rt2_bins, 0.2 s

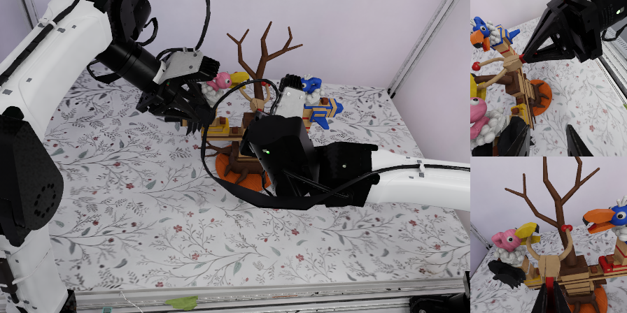R 312 50 278, 97 7 -24, 1 -97 -24, 7. L 309 171 294, -9 -78 -62, -94 27 -20, 36. Camera -122 206 699, 62 -18 -77, -10 -98 15

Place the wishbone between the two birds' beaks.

0 128 128 128 128 128 128 255 128 128 128 128 128 128 160
